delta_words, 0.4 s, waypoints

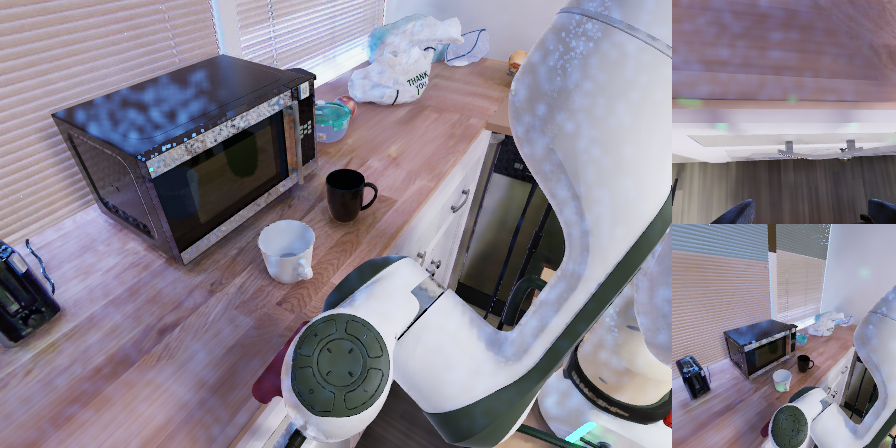R -21 570 244, -7 95 31, 58 -21 79, 84. Camera 569, 0 65 76, 100 0 0

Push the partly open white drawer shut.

R right 6 down 1 near 3 tipnear 1 open 1
